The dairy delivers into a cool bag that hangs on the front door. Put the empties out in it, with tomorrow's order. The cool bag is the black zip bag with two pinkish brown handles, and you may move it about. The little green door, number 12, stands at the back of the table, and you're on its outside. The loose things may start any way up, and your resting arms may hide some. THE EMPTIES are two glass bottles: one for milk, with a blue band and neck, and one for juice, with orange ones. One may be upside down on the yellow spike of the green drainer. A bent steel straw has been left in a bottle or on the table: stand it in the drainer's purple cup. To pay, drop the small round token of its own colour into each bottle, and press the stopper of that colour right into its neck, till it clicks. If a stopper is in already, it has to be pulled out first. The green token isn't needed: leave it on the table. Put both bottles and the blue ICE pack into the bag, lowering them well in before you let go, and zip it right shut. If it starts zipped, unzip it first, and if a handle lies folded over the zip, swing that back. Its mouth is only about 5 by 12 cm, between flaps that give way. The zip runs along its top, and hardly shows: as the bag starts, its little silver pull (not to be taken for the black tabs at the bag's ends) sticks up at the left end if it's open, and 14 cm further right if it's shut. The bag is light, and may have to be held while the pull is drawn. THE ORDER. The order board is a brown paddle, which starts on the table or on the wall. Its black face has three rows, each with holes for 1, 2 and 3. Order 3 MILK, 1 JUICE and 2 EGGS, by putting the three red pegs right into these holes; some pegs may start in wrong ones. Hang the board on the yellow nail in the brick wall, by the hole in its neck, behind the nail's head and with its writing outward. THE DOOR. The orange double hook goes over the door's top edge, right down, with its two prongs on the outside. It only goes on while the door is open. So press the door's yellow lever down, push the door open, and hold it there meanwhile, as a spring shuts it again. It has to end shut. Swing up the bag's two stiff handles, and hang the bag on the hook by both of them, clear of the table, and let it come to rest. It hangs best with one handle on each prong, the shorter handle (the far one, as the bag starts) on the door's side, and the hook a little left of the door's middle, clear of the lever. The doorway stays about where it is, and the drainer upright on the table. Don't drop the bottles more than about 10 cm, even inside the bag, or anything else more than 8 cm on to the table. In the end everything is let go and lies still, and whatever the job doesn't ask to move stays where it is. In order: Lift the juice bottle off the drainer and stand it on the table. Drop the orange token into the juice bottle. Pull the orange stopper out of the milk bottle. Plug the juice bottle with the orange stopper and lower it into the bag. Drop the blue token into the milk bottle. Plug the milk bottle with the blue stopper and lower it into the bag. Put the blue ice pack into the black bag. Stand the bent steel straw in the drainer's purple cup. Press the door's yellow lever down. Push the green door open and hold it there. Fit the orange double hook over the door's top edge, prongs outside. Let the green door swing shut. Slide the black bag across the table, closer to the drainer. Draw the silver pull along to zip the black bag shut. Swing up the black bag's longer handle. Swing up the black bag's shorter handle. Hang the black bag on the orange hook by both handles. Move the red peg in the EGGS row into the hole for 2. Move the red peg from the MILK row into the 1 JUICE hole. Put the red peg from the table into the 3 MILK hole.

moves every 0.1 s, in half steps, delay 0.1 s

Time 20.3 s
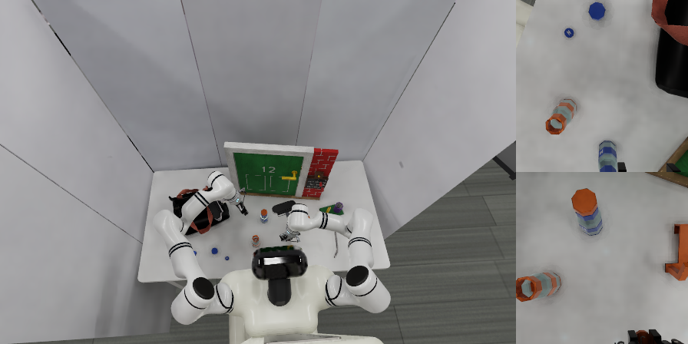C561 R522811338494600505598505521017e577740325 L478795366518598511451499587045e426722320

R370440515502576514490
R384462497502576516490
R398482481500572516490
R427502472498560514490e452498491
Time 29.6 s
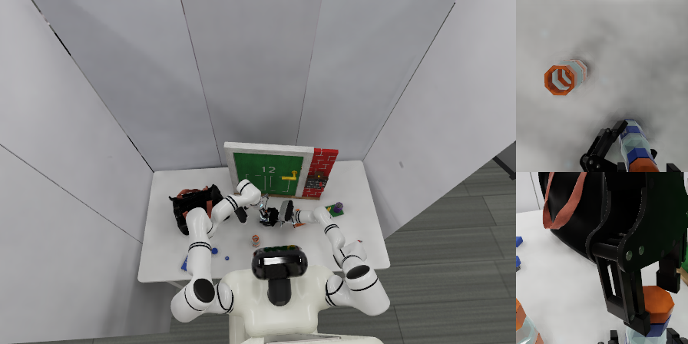C561 R499833370423560522528500596043e575761304 L501817369518598511452499588032e448731323

R498500500502500500460 L502500498500500500468
R500500500500500500464 L502500498500500500473
R500500498500500500464 L502500498500500500473
R500500498500500500464 L500500498498500500473
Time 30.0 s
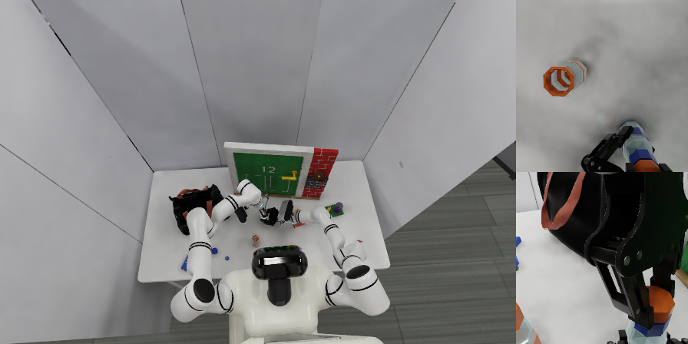C561 R499833370423560523528500596036e575761304 L501817369518598511451499587028e448731323

hold
hold
hold
hold
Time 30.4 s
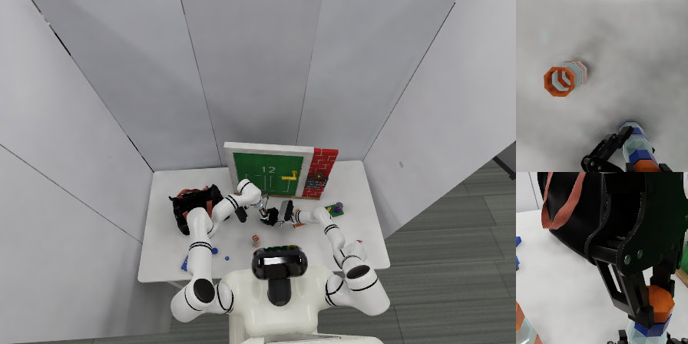C561 R499833370423560523528500596036e575761304 L501817369518598510452500587028e448731324

L502494500
L502488500
L502482500
R502504500 L504476500
R504506502 L506470500
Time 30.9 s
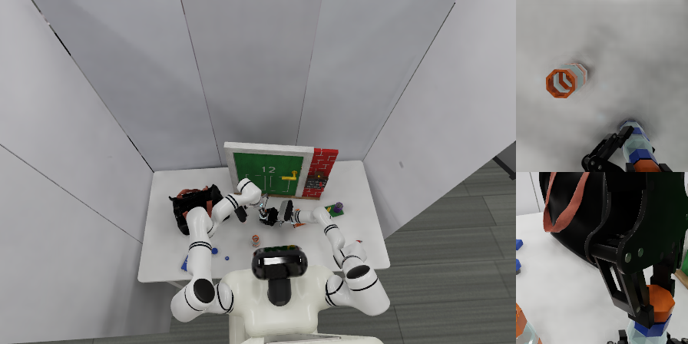C561 R499833369423560523528499596036e575761304 L501814369517598510452500587028e448730324

L502470502
L496482504
L498494504
hold
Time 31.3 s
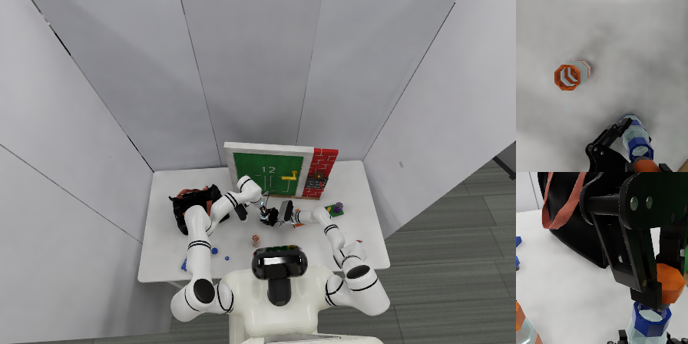C561 R499833370423560523528500596036e575761304 L501811369518598510452500588028e447728325

hold
R500500500500500500518
R500500500500500500518
R500500500500500500516
hold
